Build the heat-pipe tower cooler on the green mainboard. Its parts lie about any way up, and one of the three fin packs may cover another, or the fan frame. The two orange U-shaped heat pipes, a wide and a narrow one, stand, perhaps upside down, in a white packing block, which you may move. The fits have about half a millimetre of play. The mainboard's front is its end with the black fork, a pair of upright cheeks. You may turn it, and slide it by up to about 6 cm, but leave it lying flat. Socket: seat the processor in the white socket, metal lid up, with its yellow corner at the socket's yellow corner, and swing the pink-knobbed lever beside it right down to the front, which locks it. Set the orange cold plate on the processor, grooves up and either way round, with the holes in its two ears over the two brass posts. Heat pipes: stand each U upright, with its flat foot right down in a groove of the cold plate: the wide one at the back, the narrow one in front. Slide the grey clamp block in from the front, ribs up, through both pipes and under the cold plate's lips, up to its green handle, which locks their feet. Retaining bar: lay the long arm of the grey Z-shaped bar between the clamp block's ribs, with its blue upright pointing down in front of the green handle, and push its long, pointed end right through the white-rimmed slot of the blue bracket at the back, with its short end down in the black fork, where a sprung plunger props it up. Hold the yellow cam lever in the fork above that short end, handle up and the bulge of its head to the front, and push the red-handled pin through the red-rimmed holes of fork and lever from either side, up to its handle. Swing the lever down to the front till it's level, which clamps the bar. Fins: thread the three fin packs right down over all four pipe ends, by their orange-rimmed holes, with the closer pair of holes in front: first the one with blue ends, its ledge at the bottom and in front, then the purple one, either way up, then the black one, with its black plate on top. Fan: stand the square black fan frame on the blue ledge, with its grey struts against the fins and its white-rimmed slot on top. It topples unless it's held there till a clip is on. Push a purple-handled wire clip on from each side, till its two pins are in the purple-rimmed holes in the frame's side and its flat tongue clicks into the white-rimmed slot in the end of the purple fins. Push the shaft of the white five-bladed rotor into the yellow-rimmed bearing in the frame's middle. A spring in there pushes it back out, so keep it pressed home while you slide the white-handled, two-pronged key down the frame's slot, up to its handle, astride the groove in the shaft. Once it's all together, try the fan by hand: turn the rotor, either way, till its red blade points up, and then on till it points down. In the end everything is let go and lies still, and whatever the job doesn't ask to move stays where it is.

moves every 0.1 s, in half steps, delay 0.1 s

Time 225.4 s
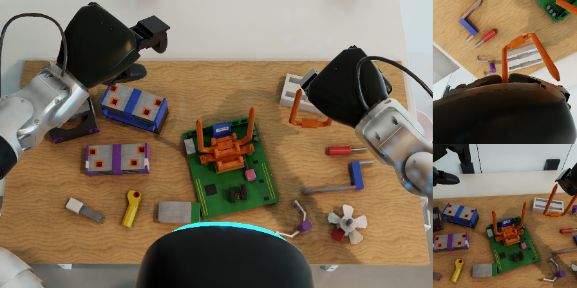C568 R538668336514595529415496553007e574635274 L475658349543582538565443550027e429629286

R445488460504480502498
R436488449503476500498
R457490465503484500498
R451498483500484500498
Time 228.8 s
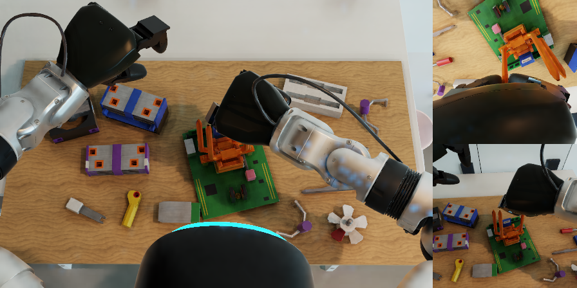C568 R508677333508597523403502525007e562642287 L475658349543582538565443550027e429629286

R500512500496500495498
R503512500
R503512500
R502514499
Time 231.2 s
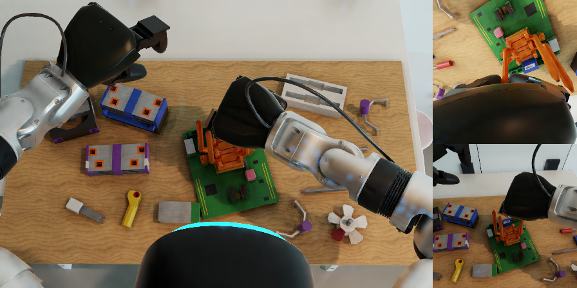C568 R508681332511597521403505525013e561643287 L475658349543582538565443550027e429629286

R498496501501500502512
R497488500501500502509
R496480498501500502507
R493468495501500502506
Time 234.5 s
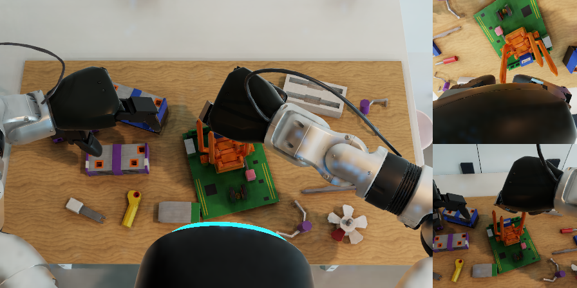C568 R507672331510597522403504524021e562639287 L467681327536592483591470529080e435637292

L512544460479518512500
L521542463480518511500
L534548460478522510500
L537546460479520509500
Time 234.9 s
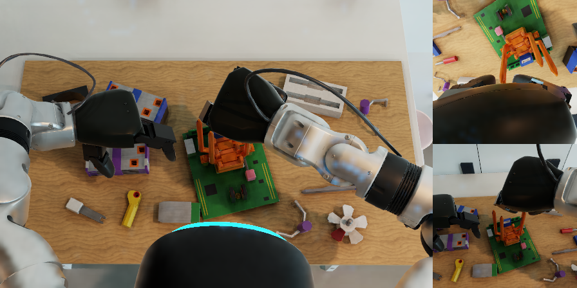C568 R507672331510597522403504524021e562639287 L474690320527590465596478517080e441642295

L523544464483514511500
L519538469486512508500
L525536470487512506500
L516532475488510507500
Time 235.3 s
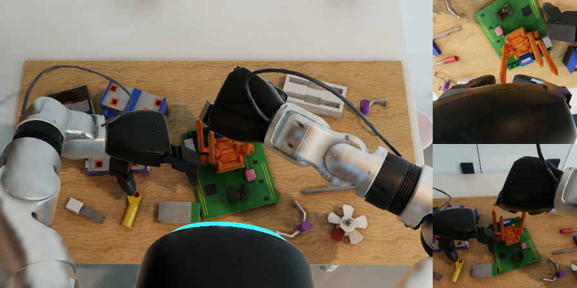C568 R507672331510597522403504524021e562639287 L479696315521587456598482510080e447646297

L508528478491506507500
L508524481492506506500
L503518485494506505500
L502518486495504504500
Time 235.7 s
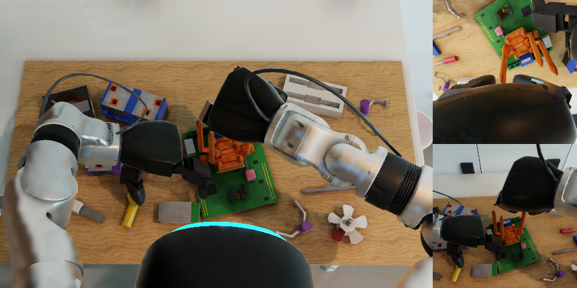C568 R507672331510597522403504524021e562639287 L482699312518586452598483507080e450648297

L494518487497502505500
L496518485
L497520487
L500520487
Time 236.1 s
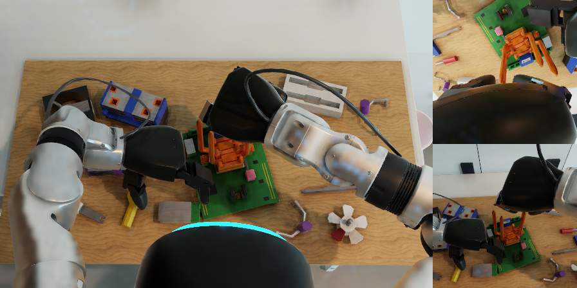C568 R507672331510597522403504524021e562639287 L482701311517586452599484507080e451649297

L498516488
L497512490
L495508491
L495506494
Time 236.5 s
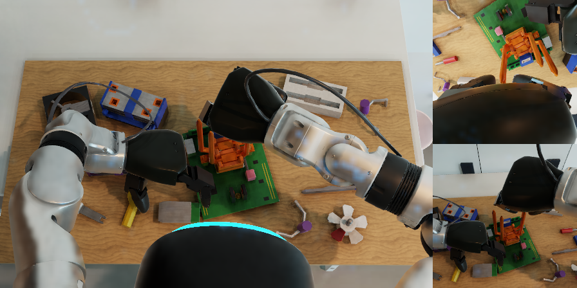C568 R507672331510597522403504524021e562639287 L482702311517586452599484507080e451650297

L495506494
L497506493
L498504494
L499504496
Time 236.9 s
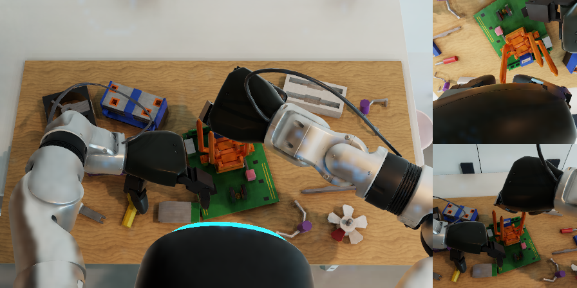C568 R507672331510597522403504524021e562639287 L482703310516586451599485507080e451650296

hold
hold
hold
hold
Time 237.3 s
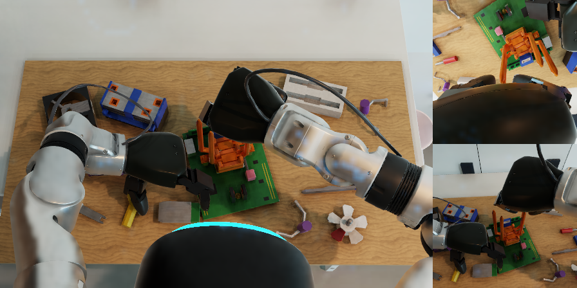C568 R507672331510597522403505524021e562639287 L482703310516586451599485507080e451650296

L501504494
L501510492
L504512492500498500500
L506510495
L505506496
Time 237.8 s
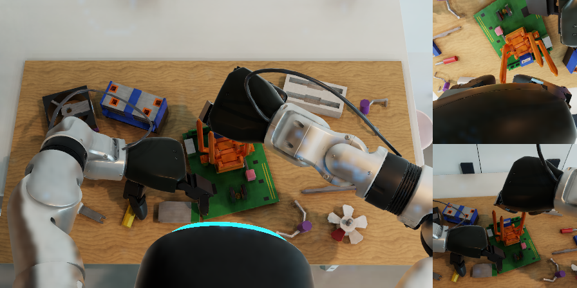C568 R507672331510597522403505524021e562639287 L482705308515585450599487507080e450651296

L504506499
L503508498502496499500
L503508498
L504506499502498499484
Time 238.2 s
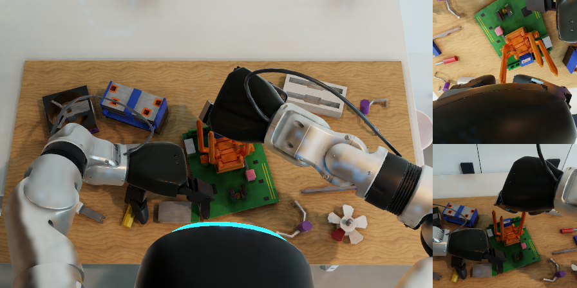C568 R507672331510597522403505524021e562639287 L482707307516585451599486508080e449652295

L504506502502498499484
L504506502502498499460
L504504499500500500460
L500502500500500500460
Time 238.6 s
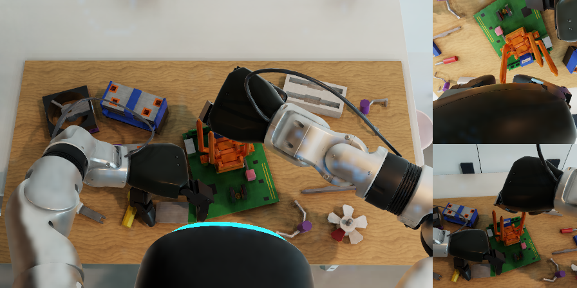C568 R507672331510597522403505524021e562639287 L482707307517586451599485508063e449652295

L500502500500500500460
L500502500500500500460
L500502500500500500460
hold
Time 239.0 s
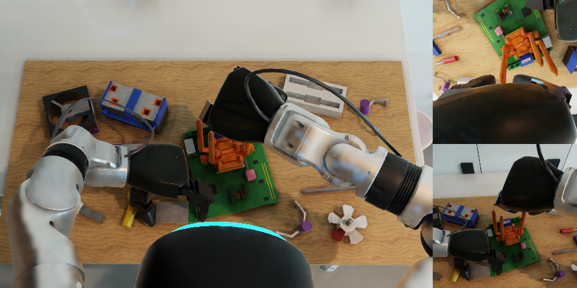C568 R507672331510597522403505524021e562639287 L482707307517585451599485509063e450652295

hold
hold
hold
R499486498
R499472498
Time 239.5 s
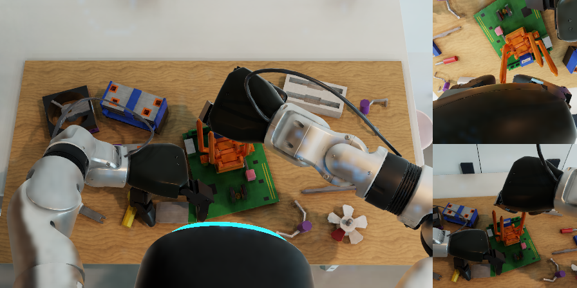C568 R507672331510597521403505524021e562639287 L482707307517585451599485508063e450652295

R517450518506510513500
R535436541510518525500
R546440555513522533510
R549452558513522533510
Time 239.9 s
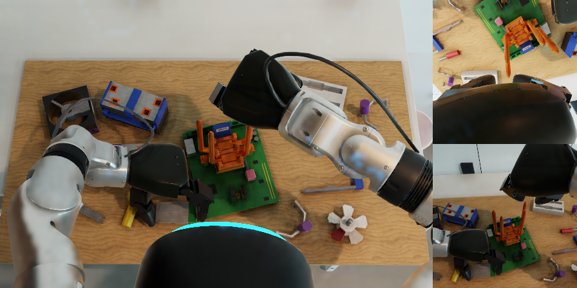C568 R512663336502597525406494532022e565637286 L482707307517585451599485508063e450652295

R538468544510518525509
R539468546510518525507
R540468547510518525506
R541470544510518522506
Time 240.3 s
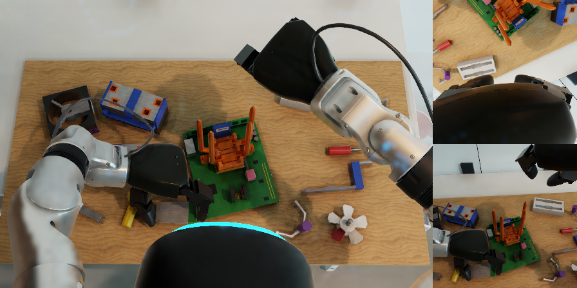C568 R519658344490595531412477542026e567637284 L482707307517585451599485508063e450652295

R534474539509514521506
R530476535507512518505
R529480530505512516505
R522482524506510513505
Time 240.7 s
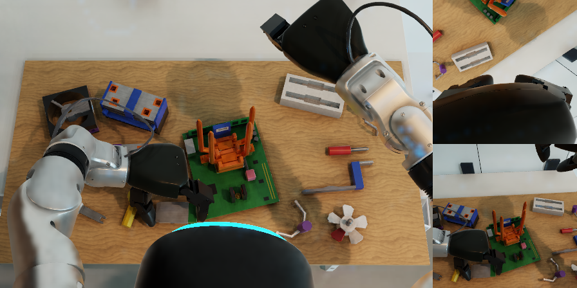C568 R524655350484592535418468547026e567637283 L482707307517585451599485508063e450652295

R515482519507508512505
R511486517505506509505
R507490512503504507505
R507490512502504509505
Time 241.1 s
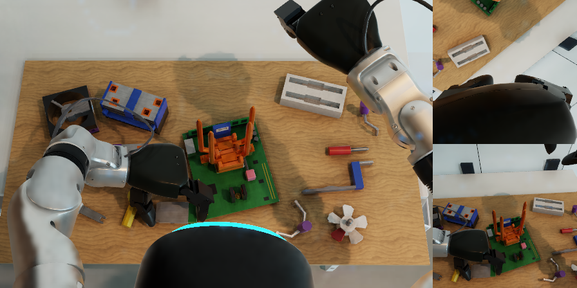C568 R527654353481590539422462550026e567637283 L482707307517585451599485508063e450652295

R507486512503504507505
R510486513503504507505
R506488511503504507505
R502488509502502506505
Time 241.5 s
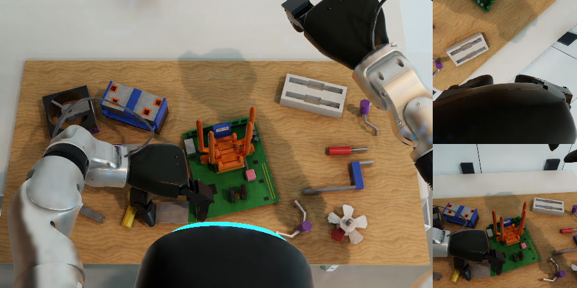C568 R529653354479589540424460552026e567637284 L482707307517585451599485508063e450652295

R499490506502500503505
R500492503502500503505
R497490502502500503505
R497490502502500503505
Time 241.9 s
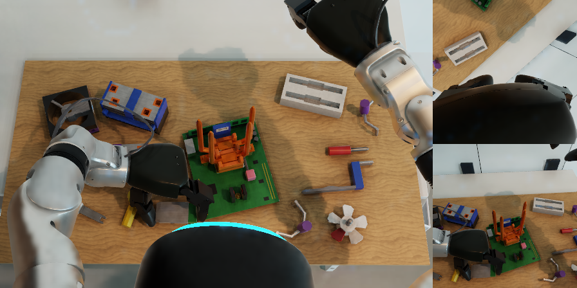C568 R529653355478589540425458552027e567637284 L482707307517585451599485508063e450652295

R498492501
R498494501
R498494501
hold
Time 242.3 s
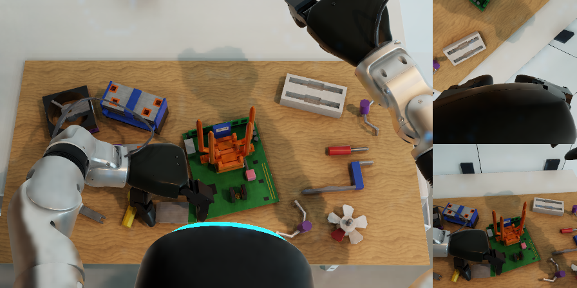C568 R529652355477588541426457552027e566637284 L482707307517585451599485508063e450652295

hold
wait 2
L499488498
L499476498
L516448498500494490490
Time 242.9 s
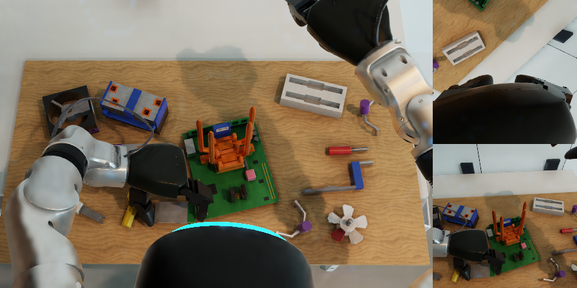C568 R529651355477588541426457551027e566637284 L481707307516586451599487508063e448651294

L534424501501486476490
L548424503504480466490
L557438501504476461490
L557452501504474461490
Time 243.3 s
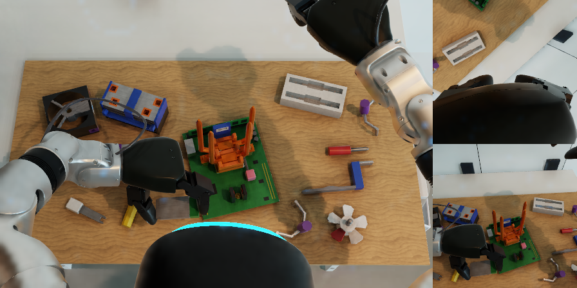C568 R529651355477588541426457551027e566637284 L486697306531583454595475519063e438647291

L555456505506472459490
L552456507506472459490
L549458507506472459490
L547458508506472459490
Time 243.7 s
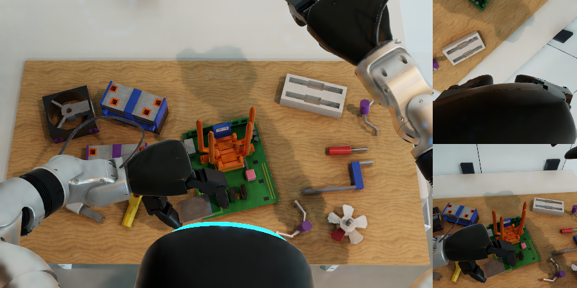C568 R529651355477588541426457551027e566637284 L494693305555575462583456533063e435649287

L546458507506472459490
L546458507507472461490
L548458505507472461490
L548458505507472461490
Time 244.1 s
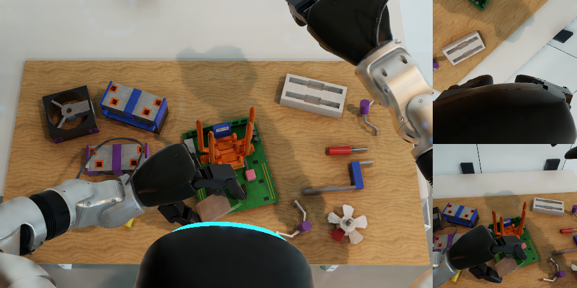C568 R529651355477588541426457551027e566637284 L500689306573564474568441544063e435652284

L547458504507474461490
L547460504509474460490e517542476
L544460503510474461490e521544475
L541460503508474463490
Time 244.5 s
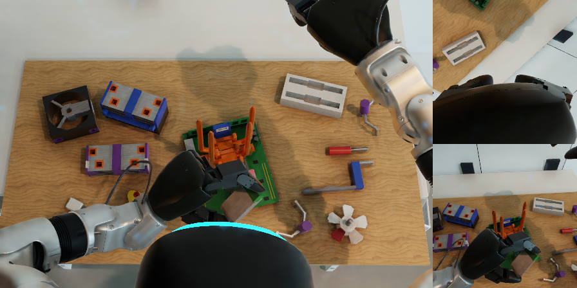C568 R529651355477588541426457551027e566637284 L508685305588546488545428553063e437659281

L535460505509476467490
L527468502507482474490
L521472501507486479490
L518474501505488481490
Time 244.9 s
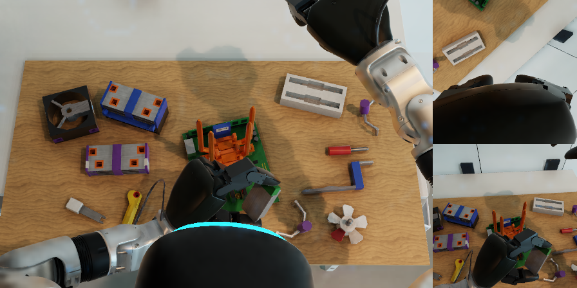C568 R529651355477588541426457551027e566637284 L514681306595531502525421556063e442665277

L519476498505490481490
L516478498505492483490
L512482498506492485490
L509482498506494488490
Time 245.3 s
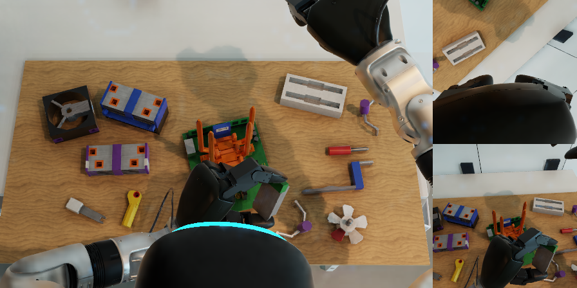C568 R529651355477588541426457551027e566637284 L517679306597522510513418556063e445668276

L510482497504494489490
L513480497503494488490
L510482497503498488490
L505484496504500492490
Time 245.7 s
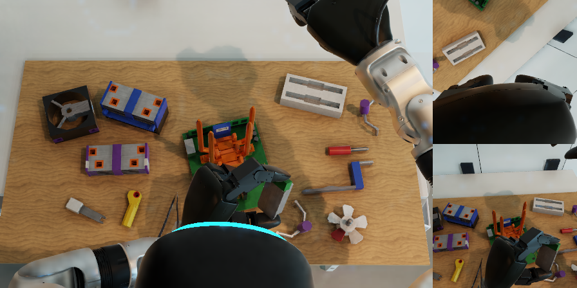C568 R529651355477588541426457551027e566637284 L518678306597519514508418556063e447669275

L501488494503502495490
L501486494503502495490
L502486496503502495490
L503486495503502495490
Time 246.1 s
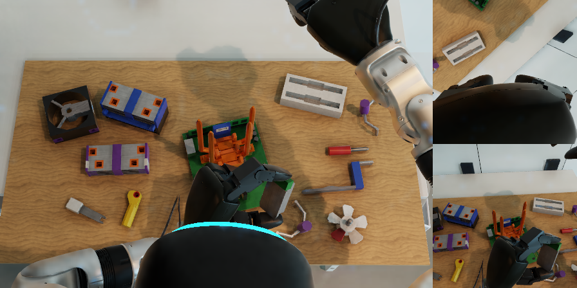C568 R529651355477588541426457551027e566637284 L518678306597518514507417556063e447669275

L502488496
L500492497
L500496497
hold
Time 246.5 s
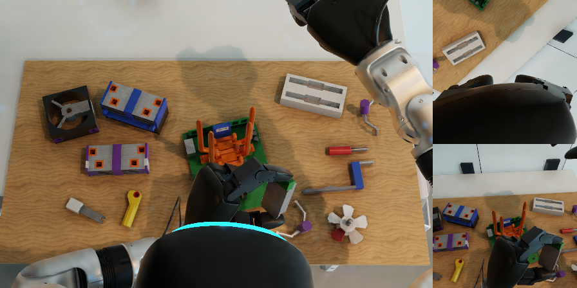C568 R529651355477588541426457551027e566637284 L519676306598515514505417555063e447669275

hold
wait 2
R500508490487500506531
R499514480472500512531
R498518471461500518525
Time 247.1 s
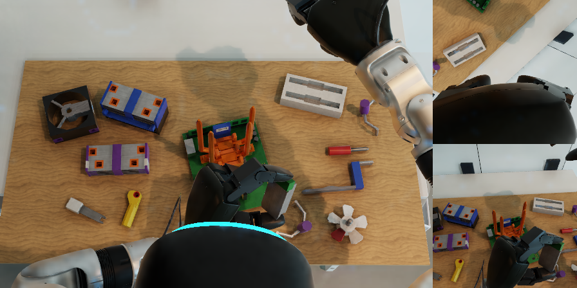C568 R529652355476589537427458553037e566637284 L519676306598515514505416555063e447669275

R502520470457500519517
R503520469457500519511
R505522468457500519508
R503520469457500519507
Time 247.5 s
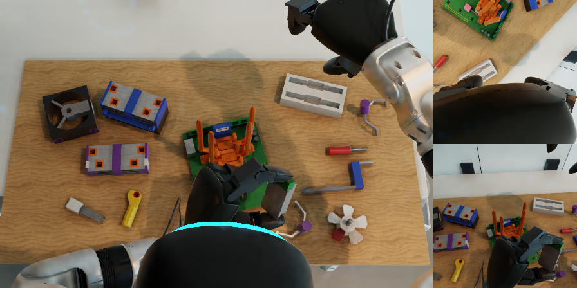C568 R528655350465593515431464563052e567637284 L519676306598515514505416555063e447669275

R503522469457500519506
R503522469457502519505
R501522469458500521505
R499522467458500521505
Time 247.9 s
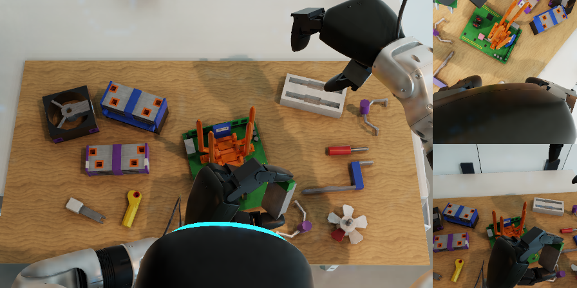C568 R529658345455589492435473572053e567637284 L519676306598515514505416555063e447669275

R501522469457500519505
R499522467457500519505
R501522469457500519505
R501522469458500521500
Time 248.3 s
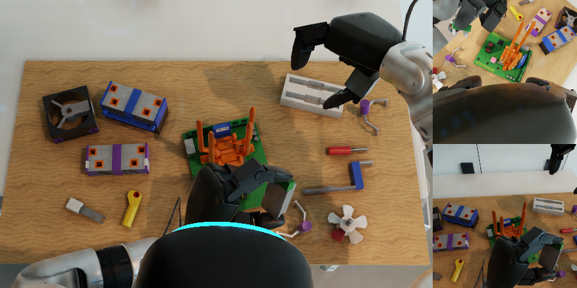C568 R529661340445578471438485577054e566638284 L519676306598515514505416555063e447669275

R501522469456500522500
R501522469455500521500
R501522469457500519500
R501522469457500519500
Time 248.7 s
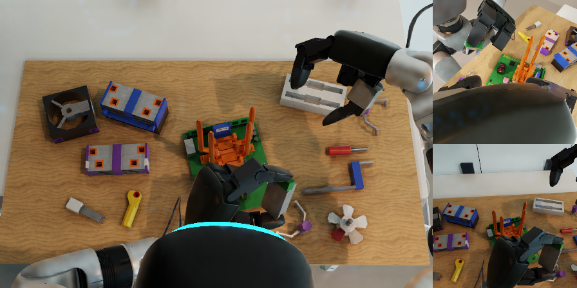C568 R529664334435559452439499580054e565641284 L519676306598515514505416555063e447669275

R499522467457500519500
R499520467457500519500
R501520466457500519500
R499522467457500519500
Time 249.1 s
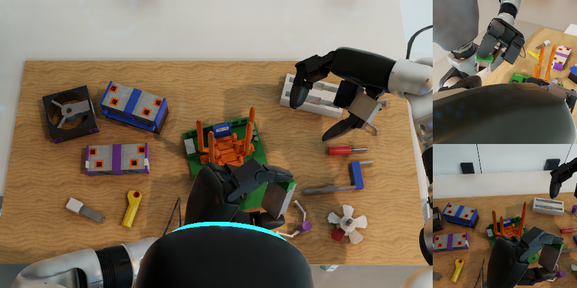C568 R529667330430540441439510579054e564643285 L519676306598515514505416555063e447669275

R498522466457500519500
R497522464457500519500
R496520463457500519500
R489516460463500517500
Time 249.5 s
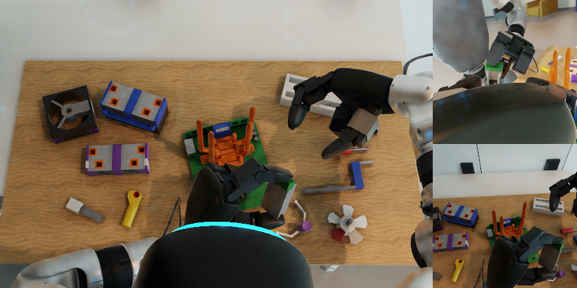C568 R528670324426513434438524575054e563646284 L519676306598515514505416555063e447669275

R483512463473500514500
R480508465480498511500
R483504472485498507500
R490504478488498504500
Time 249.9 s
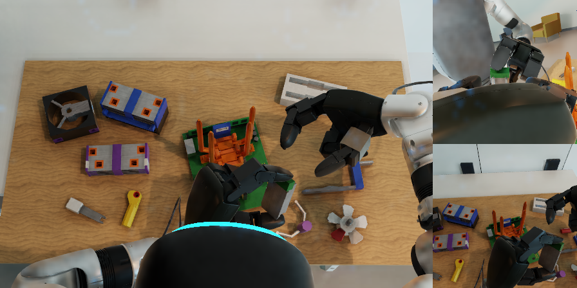C568 R525672319425499433436529571054e563649282 L519676306598515514505416555063e447669275

R491504482491498502500
R489504483
R489502483
R489502480
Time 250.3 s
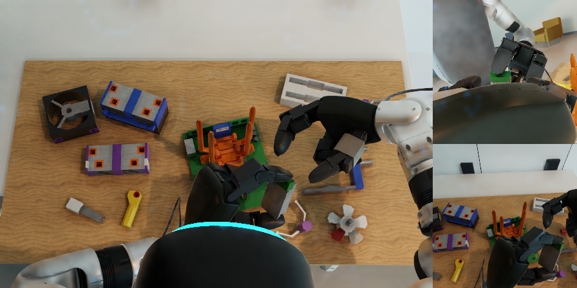C568 R523672317425496434436531570054e564650281 L519676306598515514505416555063e447669275

R492502483
R496502488
R498504491
R501504494
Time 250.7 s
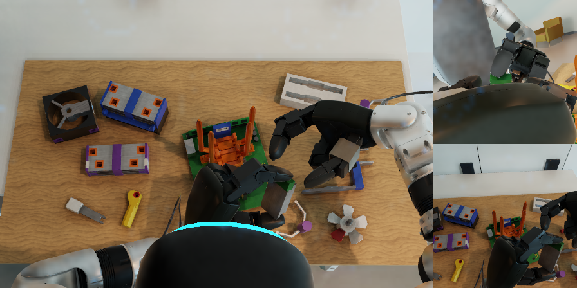C568 R522672315426496433436531570054e565650279 L519676306598515514505416555063e447669275

R501504494
R501504494
R501504494
R501504494
R502504496
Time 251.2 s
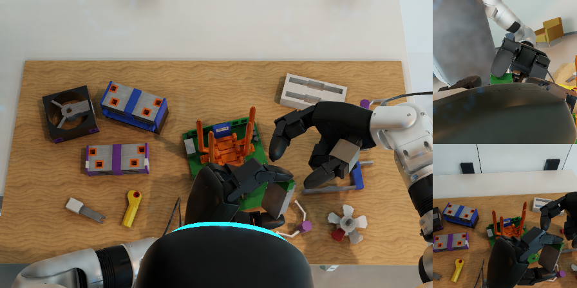C568 R522672315426495433436531570054e565650279 L519676306598515514505416555063e447669275

hold
hold
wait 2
R496498495
R491496492501502502500
